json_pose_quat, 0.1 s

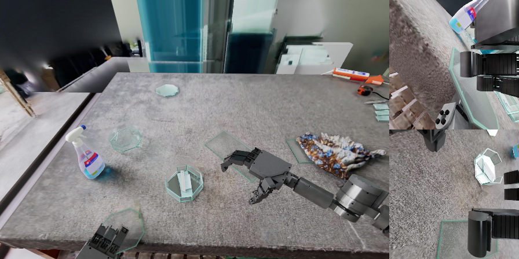R 408 -173 130, -8 37 -93, -94 -34 -5, 121, tips -60 -29 152, -100 -166 147, -76 -187 143, -6 -90 65. L 268 274 15, 62 -4 -79, 78 -14 61, 0, tips -58 94 116, -58 119 116, -22 88 75, -11 105 32. Base. Camera 58 1 730, 73 0 -69, 0 -100 -1
{"right": {"position": [0.408, -0.173, 0.130], "rotation": [0.130, -0.806, 0.561, 0.139], "gripper": 0.121, "thumb": [-0.060, -0.029, 0.152], "index": [-0.100, -0.166, 0.147], "middle": [-0.076, -0.187, 0.143], "ring": [-0.006, -0.090, 0.065]}, "left": {"position": [0.268, 0.274, 0.015], "rotation": [0.227, 0.718, 0.615, 0.236], "gripper": 0.000, "thumb": [-0.058, 0.094, 0.116], "index": [-0.058, 0.119, 0.116], "middle": [-0.022, 0.088, 0.075], "ring": [-0.011, 0.105, 0.032]}, "base": [0.000, 0.000, 0.000]}

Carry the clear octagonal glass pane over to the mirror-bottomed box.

{"right": {"position": [0.409, -0.173, 0.130], "gripper": 0.124, "index": [-0.099, -0.165, 0.147], "middle": [-0.076, -0.186, 0.143]}, "left": {"position": [0.274, 0.275, 0.033], "rotation": [0.223, 0.717, 0.617, 0.236], "thumb": [-0.058, 0.096, 0.113], "index": [-0.057, 0.116, 0.114], "middle": [-0.022, 0.090, 0.079]}}
